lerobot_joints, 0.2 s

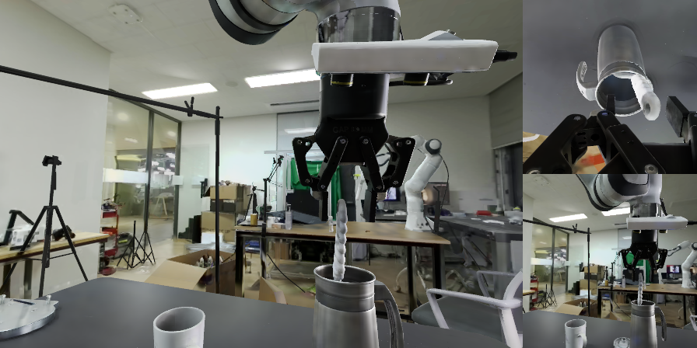R joints 1 2 -30 -125 16 134 -60, 515 -246 320, 20 8 -98, -36 93 1, 53. Camera 191 -277 344, 91 42 8, 42 -91 1
{"j1.pos": 1.2, "j2.pos": 2.3, "j3.pos": -29.8, "j4.pos": -125.4, "j5.pos": 15.6, "j6.pos": 134.2, "j7.pos": -60.3, "grip.pos": 60}

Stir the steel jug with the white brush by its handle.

{"j1.pos": 1.5, "j2.pos": 3.4, "j3.pos": -29.6, "j4.pos": -127.1, "j5.pos": 17.4, "j6.pos": 136.9, "j7.pos": -61.6, "grip.pos": 60}
